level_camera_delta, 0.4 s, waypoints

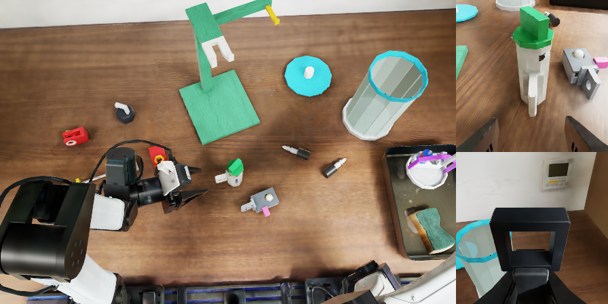R 435 566 260, 12 27 96, 99 0 -12, 18. L -75 825 250, 89 34 29, 31 -1 -95, 49. Camera 890, -1 93 36, 100 1 0

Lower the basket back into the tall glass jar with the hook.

R471356544501500500482 L500500500500500500501
